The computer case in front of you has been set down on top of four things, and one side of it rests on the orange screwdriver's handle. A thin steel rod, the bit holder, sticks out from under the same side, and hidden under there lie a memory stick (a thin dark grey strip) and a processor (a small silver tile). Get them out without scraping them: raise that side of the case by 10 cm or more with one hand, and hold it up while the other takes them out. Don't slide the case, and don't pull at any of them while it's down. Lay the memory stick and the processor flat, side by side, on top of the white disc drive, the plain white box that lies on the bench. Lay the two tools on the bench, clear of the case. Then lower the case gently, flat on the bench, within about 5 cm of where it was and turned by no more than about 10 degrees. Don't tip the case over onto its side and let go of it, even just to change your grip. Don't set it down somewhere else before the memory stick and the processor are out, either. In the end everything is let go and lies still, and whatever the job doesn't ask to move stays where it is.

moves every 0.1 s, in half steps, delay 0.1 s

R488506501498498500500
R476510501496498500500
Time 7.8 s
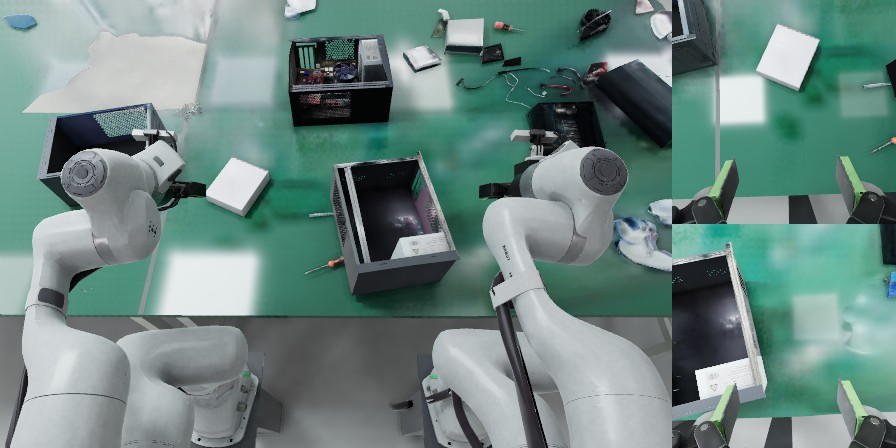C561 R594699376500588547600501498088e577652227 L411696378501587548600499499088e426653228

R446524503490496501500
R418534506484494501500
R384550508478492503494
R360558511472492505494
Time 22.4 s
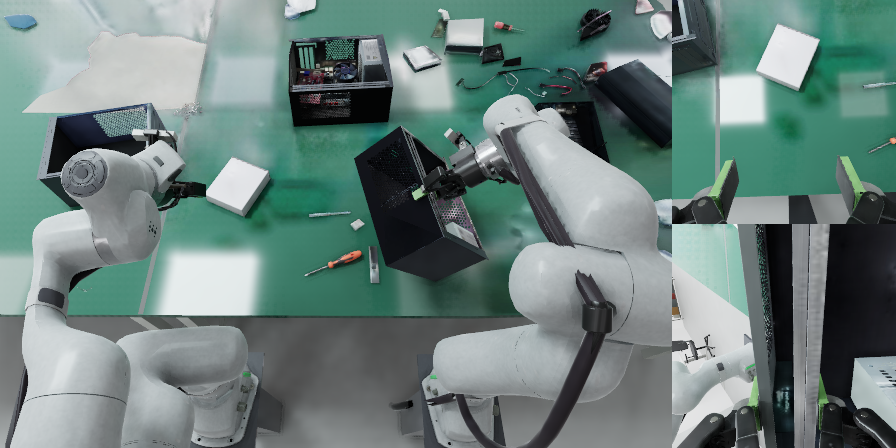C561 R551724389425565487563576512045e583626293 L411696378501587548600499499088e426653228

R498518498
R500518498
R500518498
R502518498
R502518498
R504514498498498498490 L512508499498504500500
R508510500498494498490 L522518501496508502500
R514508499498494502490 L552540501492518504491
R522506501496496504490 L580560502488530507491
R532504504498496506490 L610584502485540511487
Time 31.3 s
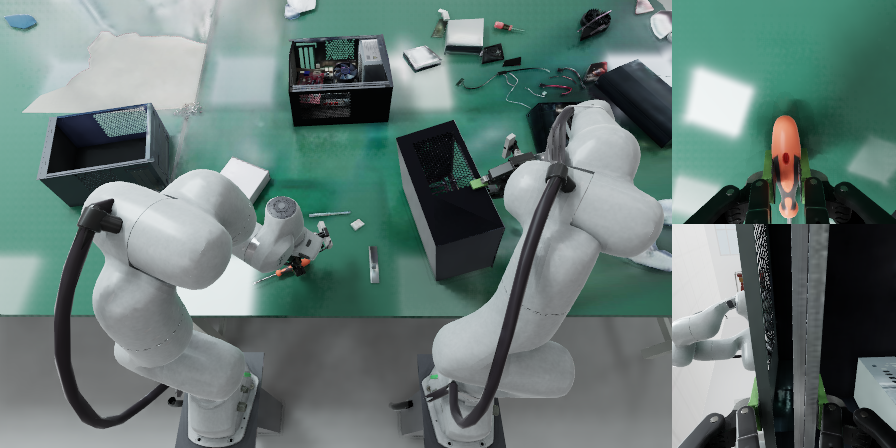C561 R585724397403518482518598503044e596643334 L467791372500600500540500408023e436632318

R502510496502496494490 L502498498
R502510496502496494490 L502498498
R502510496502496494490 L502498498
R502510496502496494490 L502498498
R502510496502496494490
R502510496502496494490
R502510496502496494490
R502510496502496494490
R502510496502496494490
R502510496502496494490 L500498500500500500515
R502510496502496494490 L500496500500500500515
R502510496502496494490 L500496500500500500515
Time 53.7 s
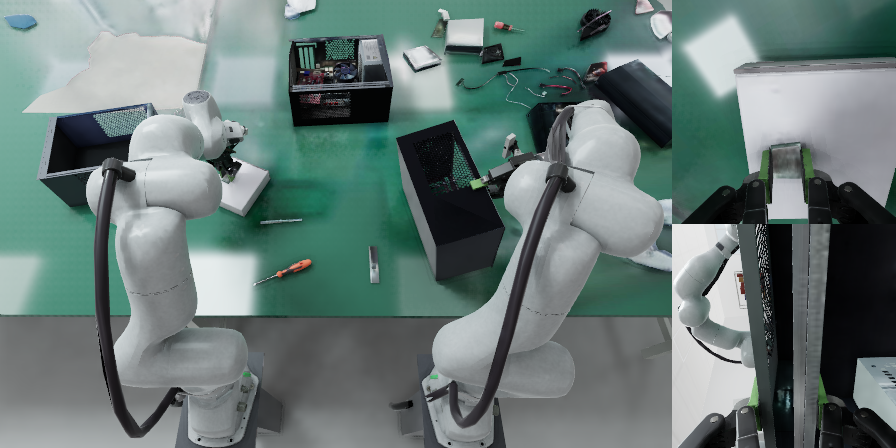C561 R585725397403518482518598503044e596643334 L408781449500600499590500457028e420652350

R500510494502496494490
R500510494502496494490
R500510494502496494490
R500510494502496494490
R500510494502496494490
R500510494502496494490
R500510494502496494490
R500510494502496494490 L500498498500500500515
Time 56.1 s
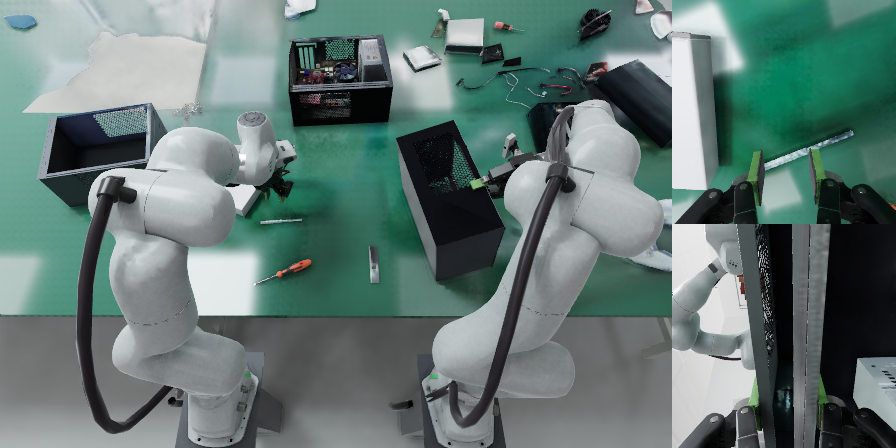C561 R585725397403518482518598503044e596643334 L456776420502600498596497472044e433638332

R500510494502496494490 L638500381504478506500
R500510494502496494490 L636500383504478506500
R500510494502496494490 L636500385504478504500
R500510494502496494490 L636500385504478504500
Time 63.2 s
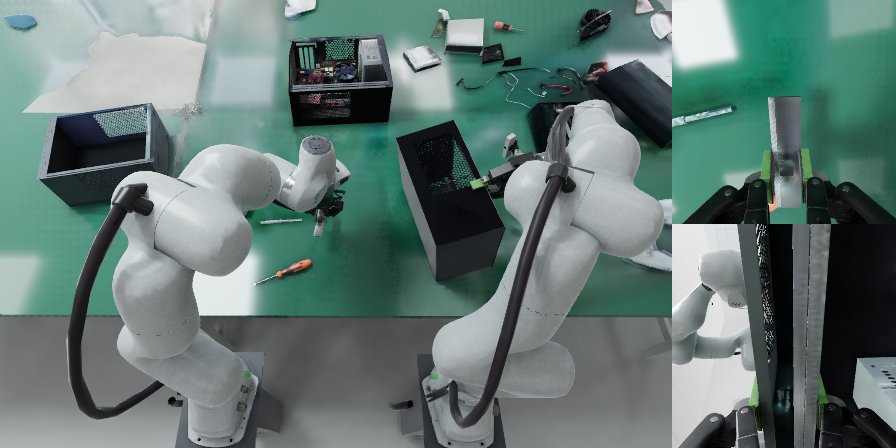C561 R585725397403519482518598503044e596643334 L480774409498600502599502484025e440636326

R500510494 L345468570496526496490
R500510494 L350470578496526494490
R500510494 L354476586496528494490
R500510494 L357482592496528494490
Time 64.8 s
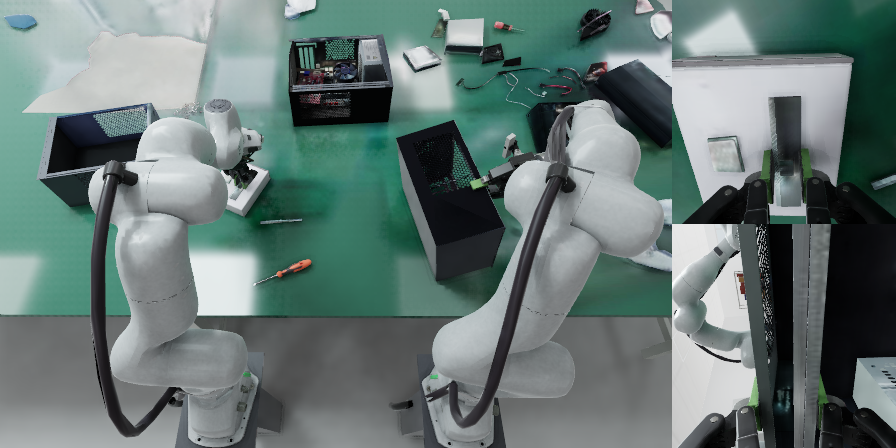C561 R585725397403519482518598503044e596643334 L420781441496600499591503458025e424648346

R500510494 L512496507502504492490
R500510494 L512496507502504492490
R500510494 L512496507502502492490
R500510494 L512496507502502492490
R500510494 L510496505502502494490
R500510494 L508496506
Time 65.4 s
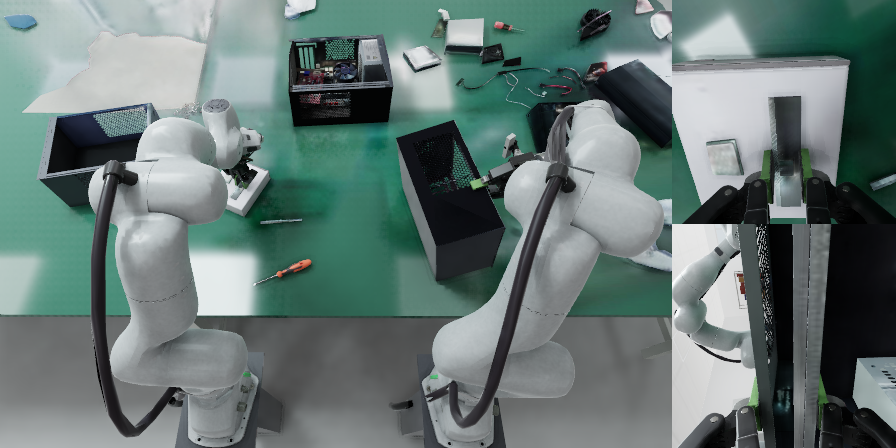C561 R585725397403519482518598503044e596643334 L421781442499600499590501457025e424648346

R500510494 L506496504
R500510494 L504496502
R500510494 L500496498
R500510494 L498496496
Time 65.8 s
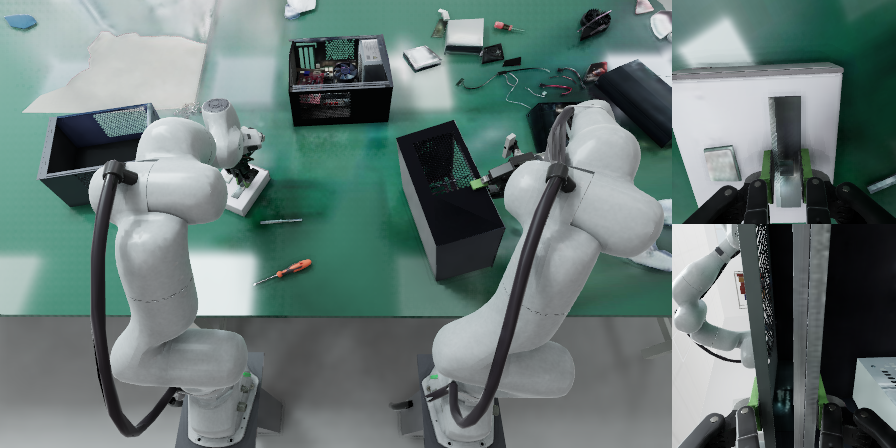C561 R585725397403519482518598503044e596643334 L422781443500600500590500456025e424649346

R500510494 L498496496
R500510494 L498496496
R500510494 L498496496
R500510494 L498496496
R500510494 L498496496
R500510494 L498496496
R483506491501496490490 L498496496500500500516
R467500488503496484490 L498494496500500500516
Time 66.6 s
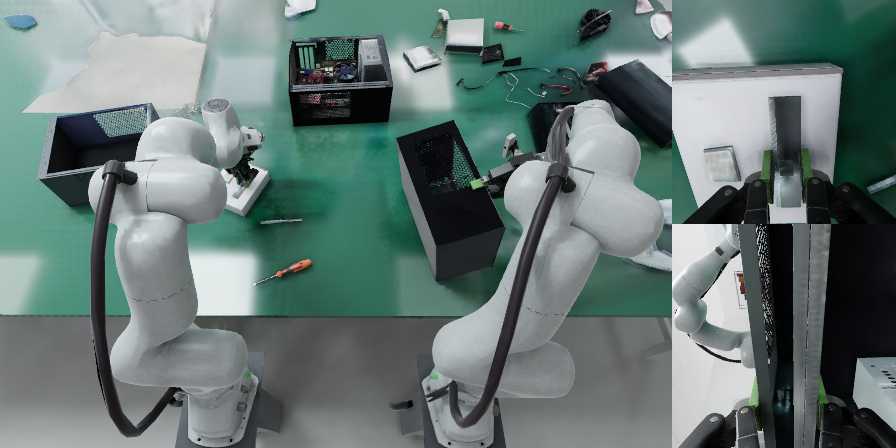C561 R585725397403519482518598503044e596642334 L422781443500600500590500456026e424649346

R449496485505496476490 L498494496500500500516
R431490480506498468490 L498494496500500500511
R419490474506500462490 L500488496
R410490471506502458490 L500482496
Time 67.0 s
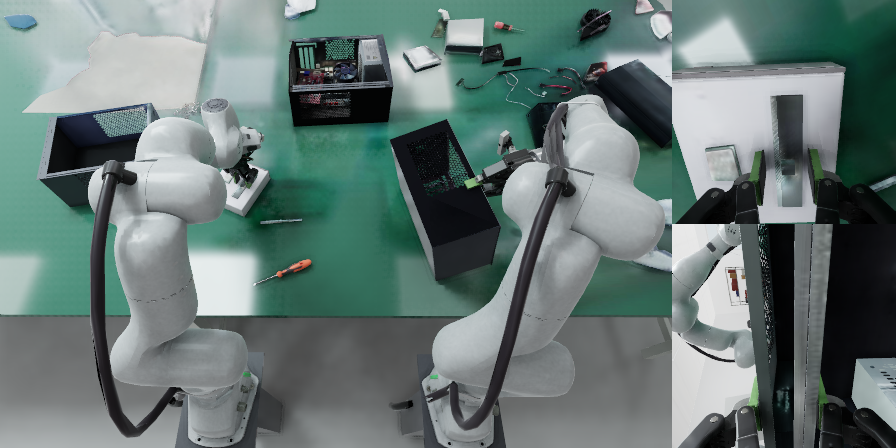C561 R579723396406527480526596507044e593639329 L421781443500600500590500457041e424648346

R410494469506504458490 L502468496
R412498467506504458490 L502456494
R414502466506506460490 L500446492
R416504466506506460490 L497438488
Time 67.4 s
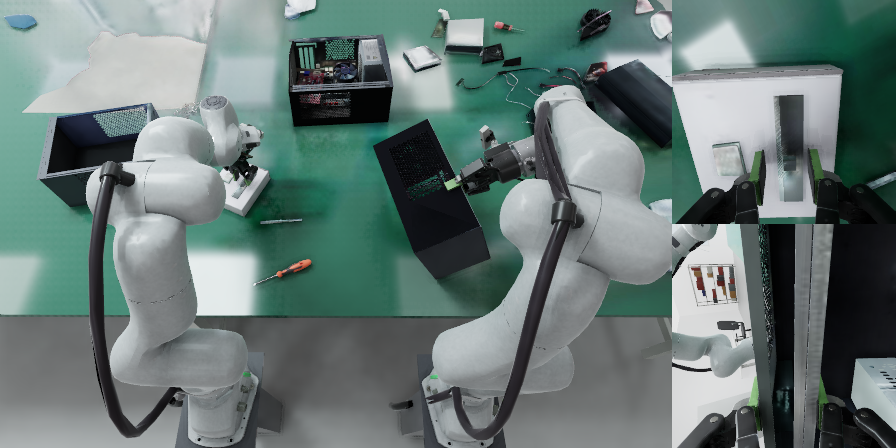C561 R567722394412543480542590511044e587631315 L421777444500600501590500457041e424647344

R418504468504508460490 L495434486
R420504468504510462490 L493434486
R422504470504510462490 L491434486
R426502470504512464490 L491436486
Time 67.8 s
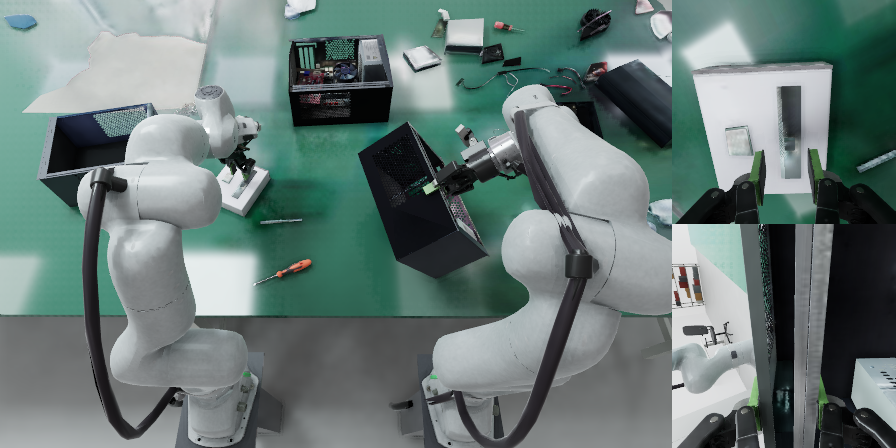C561 R554723392421559482557581515044e584627302 L421768444501600501590500457041e423643340

R428502472504512464490 L491436486
R432500472502514464490 L491438488
R435498473502514464490 L489436489
R437496473502514466490 L489436491
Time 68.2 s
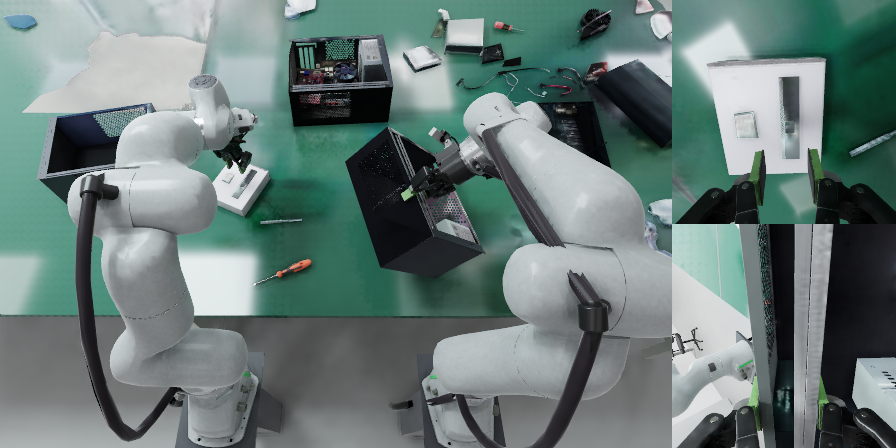C561 R542726390432572485570570517044e581626292 L420759443501600501590499457041e423640336

R441498475504514466490 L488436493
R443496475504514468490 L488436493
R445500475506514468490 L488438493
R447500475506514468490 L488440493
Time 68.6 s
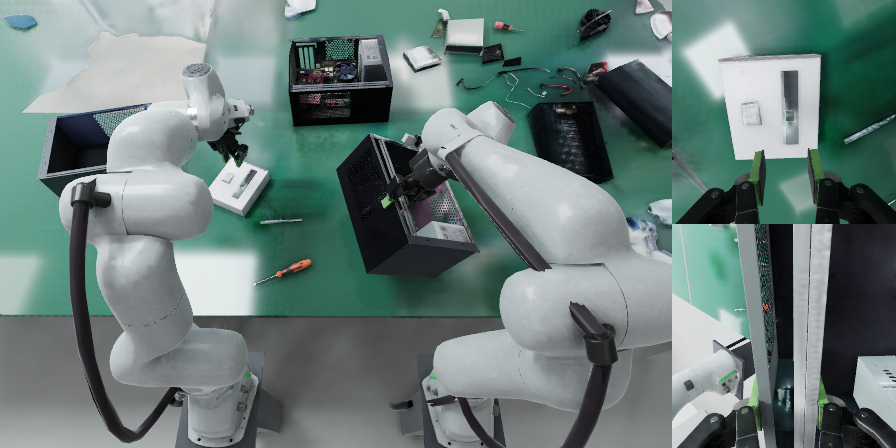C561 R531731388445583487581556518044e579626288 L419750442502600501590499457041e423638332

R449502475506512470490 L488452493
R449504477506512470490 L488462495
R451506477506512470490 L490476495
R451508479506512470490 L490488495496500504500
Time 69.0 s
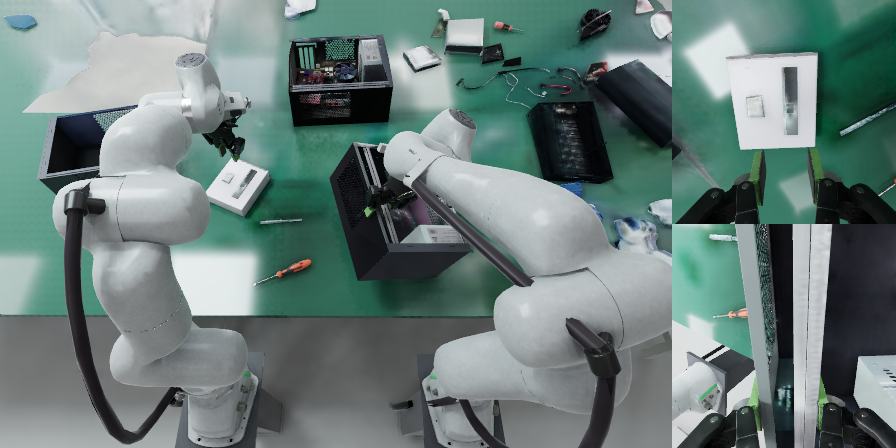C561 R522738385459591491588542520044e576626288 L419744442502600501590499457041e422636330

R451510483506512468490 L492494494496500504500
R453512484506512468490 L492496496496500504500
R455514486506514470490 L492496496
R455516490506514470490 L492496496
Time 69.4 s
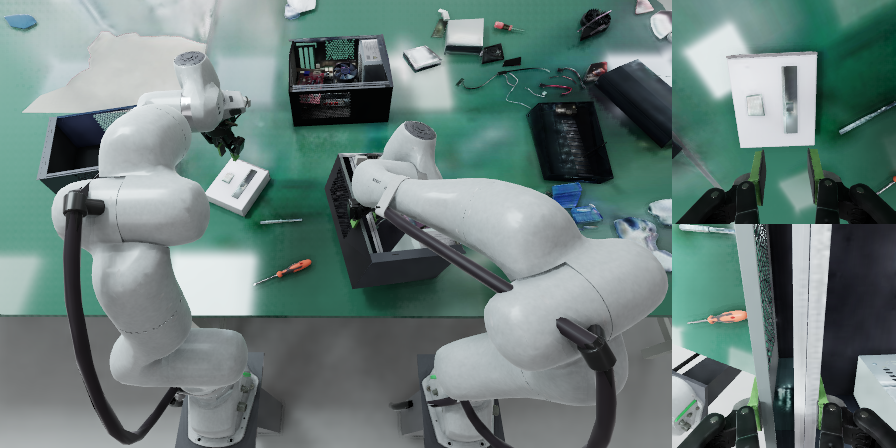C561 R514746382474596493594527521044e572626291 L419744442502600501590499457041e422636330

R460514494506514470490 L492496498
R462514498507514472490 L492496500
R468506502507514476490 L496498500
R474500507507514480490
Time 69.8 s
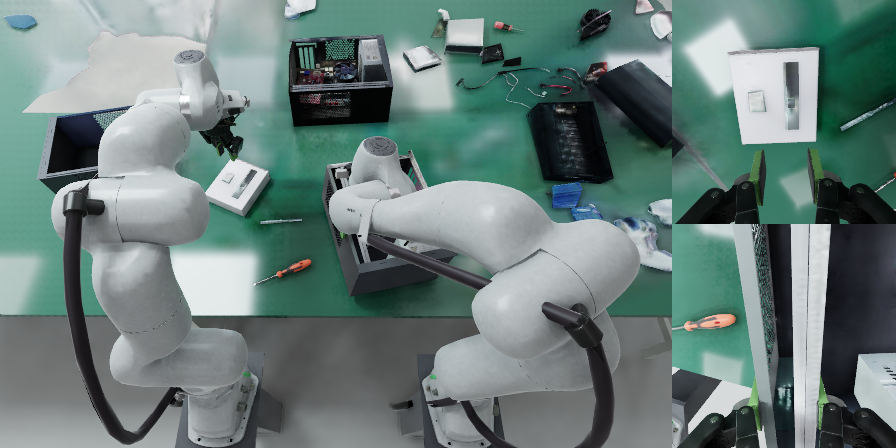C561 R508754380488599496597512522044e568627296 L417743442501600500590499456041e422636330

R480492509507514484490
R485486511507514486490
R487482511507514488490
R489482513507514488490
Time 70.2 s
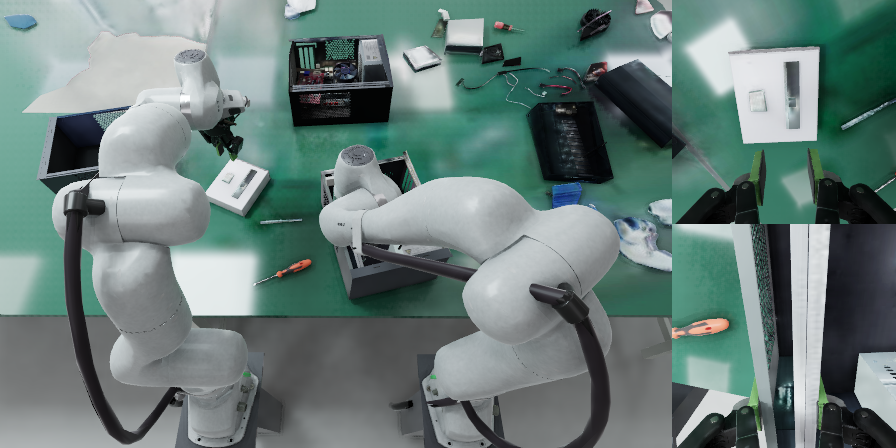C561 R505759379495600496597505522044e566628301 L418743442500600500590500456041e423636330

R491480513507512490490
R495480512508512492490
R499480510508510496490
R501484510508510496490
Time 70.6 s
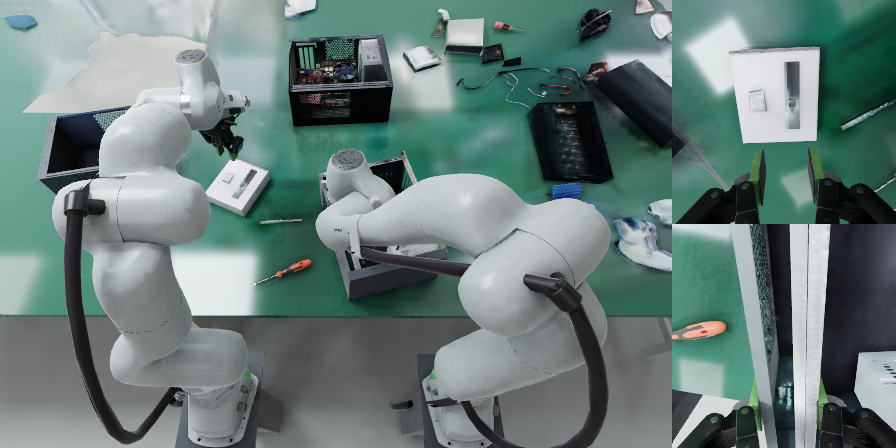C561 R504761379498600497597502522044e565628303 L418743442500600500590500457041e423636330

R501484510508510496490
R502490508508508496490
R502494506508508496490
R504500506506508496490
R504504504506508496490
R504504504506508496490
R504504504506508496490
R504504504506508496490
R504504504506508496490
R504504504506508496490
R504504504506508496490
R504504504506508496490
R504504504506508496490
R504504504506508496490
R504504504506508496490
R504504504506508496490
R504504504506508496490
R504504504506508496490
R502502504506506498528
R502500502504504498528
R502490502504504498528
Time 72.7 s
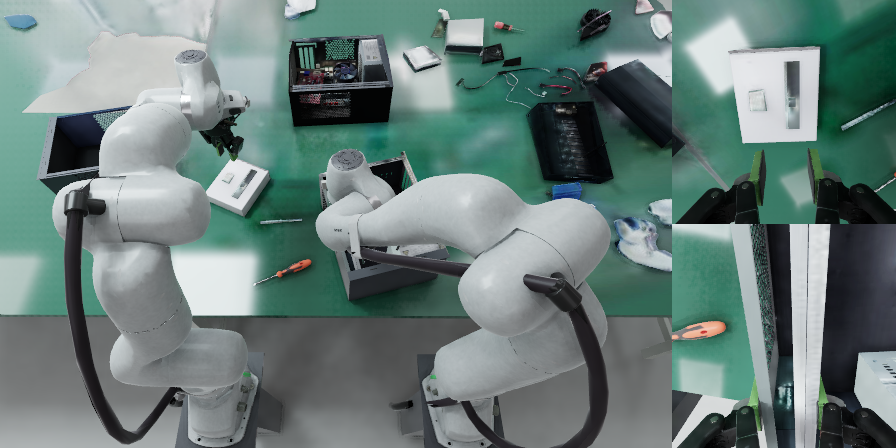C561 R504760379498600497597502522051e565628303 L418743441500600500590500457041e423636330

R506482500502504498521
R510456499502504496510
R512434499502504496500
R530404492500504496500
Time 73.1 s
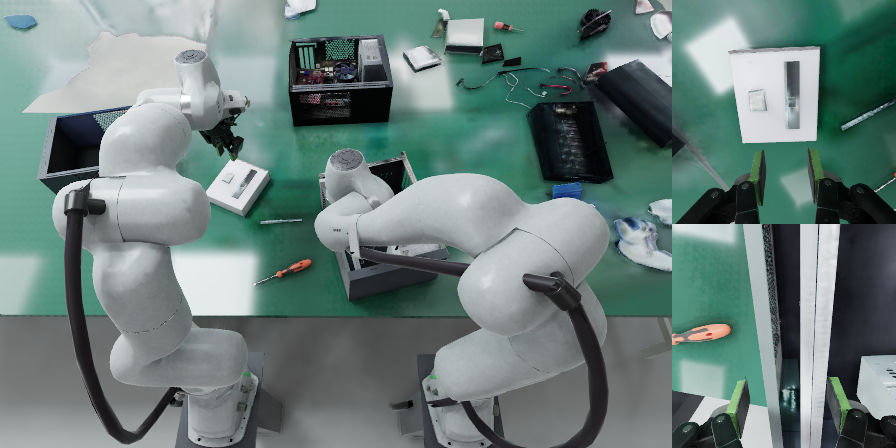C561 R502759380498600498597503523072e566628302 L418743441500600500590500457041e423636330

R545380486500506496500
R577364476500506498505
R601358471500508498505
R624358463502508498507
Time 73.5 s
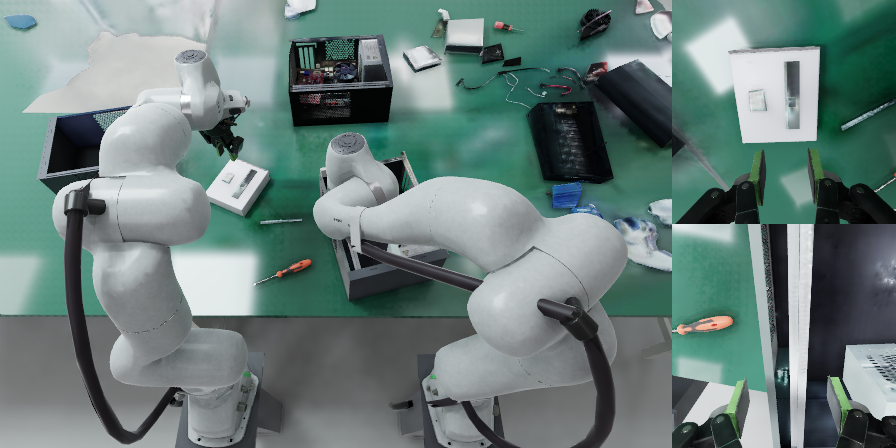C561 R507744380499600498597501524077e569627292 L418743441500600500590500457041e423636330

R638362457502508500500
R636380453500508502500
R627394449500508502500
R602422453500508502500
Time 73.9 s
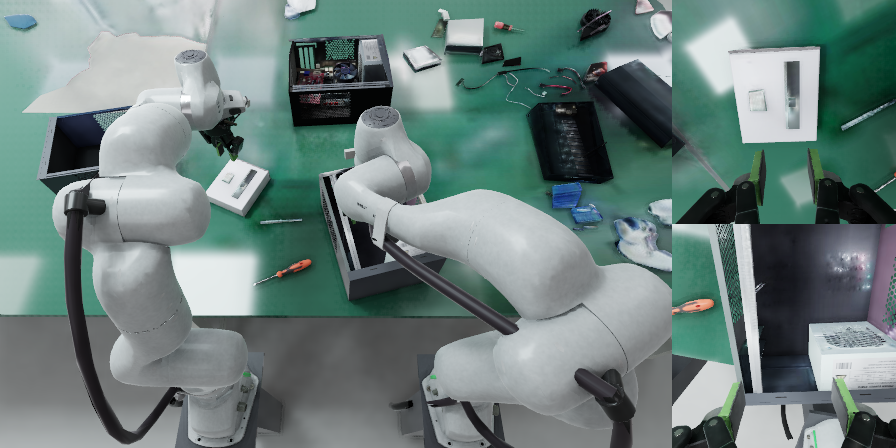C561 R524725379500600498597500524079e574626277 L418743441500600500590500457041e423636330

R576446458500508502500
R550472463500508502500
R532488468498508502500
R525496473498506502500
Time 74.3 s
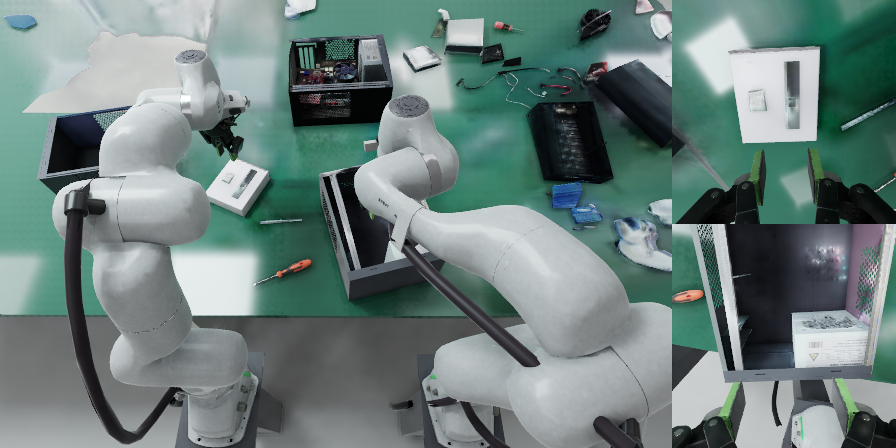C561 R531718376500600500597500524079e577628269 L418743441500600500590500457041e423636330

R523498475496506502500
R523496475498508502500
R521494477498508502500
R519494479498508502500
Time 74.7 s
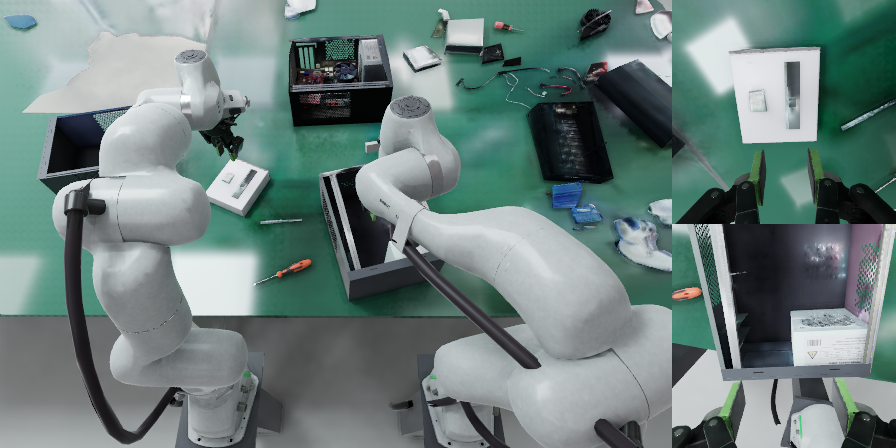C561 R532719375500600498597500523079e577628267 L418743442500600500590500457041e423636330

R513494483
R505494488
R502498494
hold
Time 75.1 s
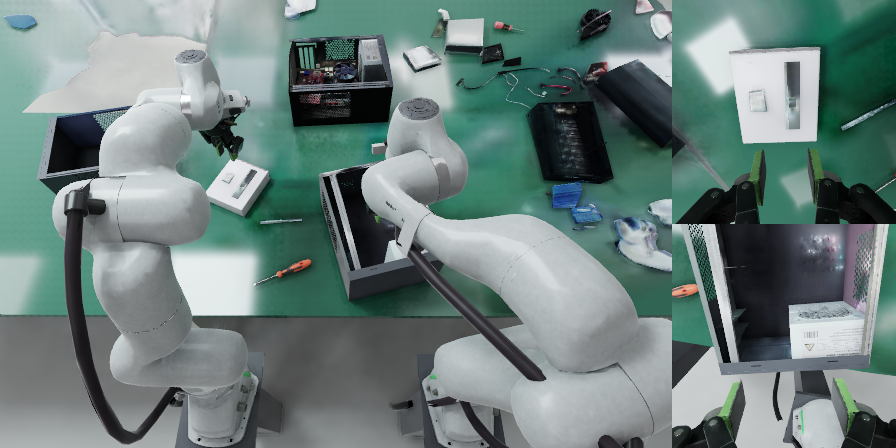C561 R534718373499600498598501521079e578629264 L418743442500600500590500457041e423636330

R496502502
R496502504
R496502504
R496502504
R496502504
R496502504
R496502504
R496502504
R496502504
R496502504
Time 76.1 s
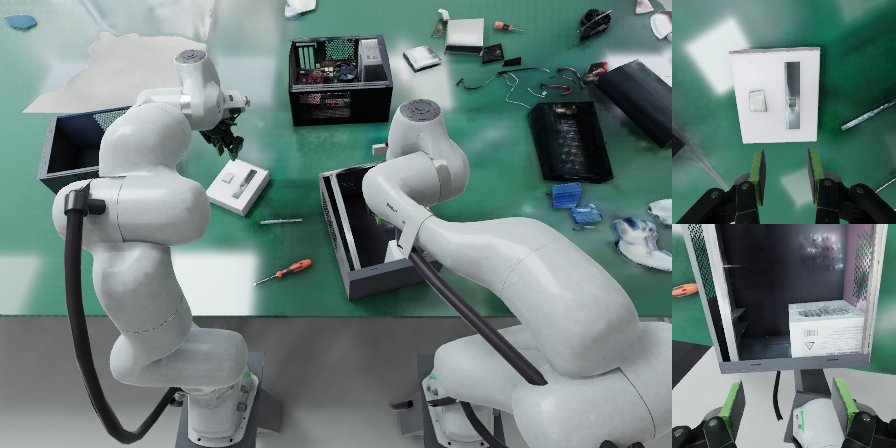C561 R534718373499600498598501520079e578629264 L418743442500600500590500457041e423636330

R496500504
R496498506
R496496506
R496496506
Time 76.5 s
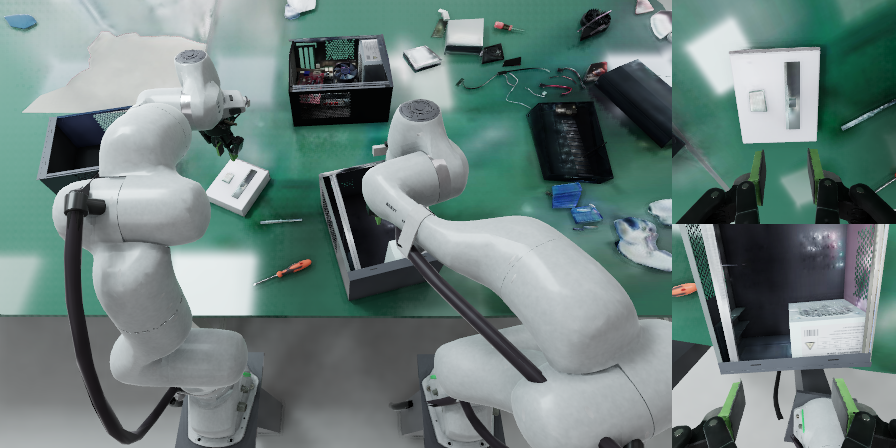C561 R534718373499600498598501520079e578629264 L418743442500600500590500457041e423636330

R496496504
hold
hold
hold
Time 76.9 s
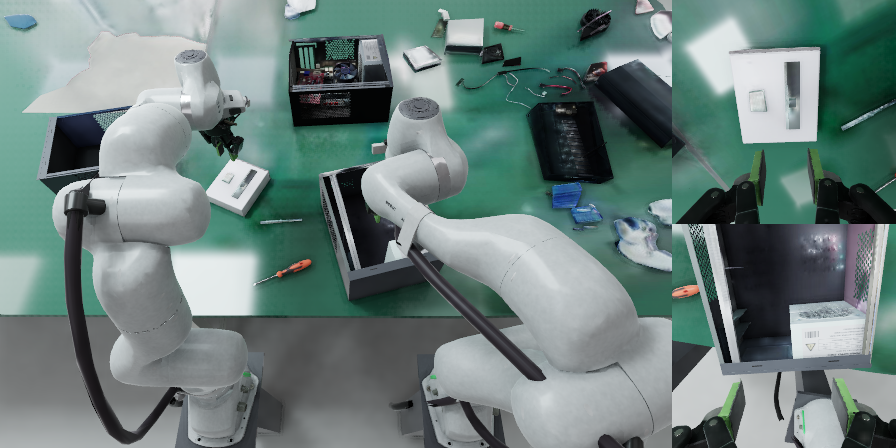C561 R534718373499600498598501520079e578629265 L418743442500600500590500457041e423636330

done
